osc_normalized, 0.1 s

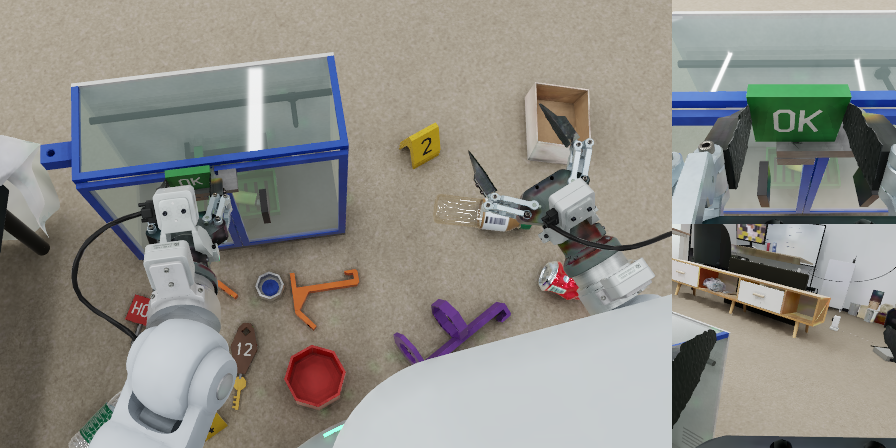R 435 -229 444, 94 29 16, 26 -94 21, 101. L 502 154 371, 90 -11 -42, -12 -99 0, 56. Camera 103 66 1172, 34 -9 -94, -25 -97 0

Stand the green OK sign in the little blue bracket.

[0.000, 0.001, 0.006, 0.006, 0.003, -0.002, -1.00, 0.002, -0.003, 0.014, 0.000, 0.000, 0.000, 0.71]
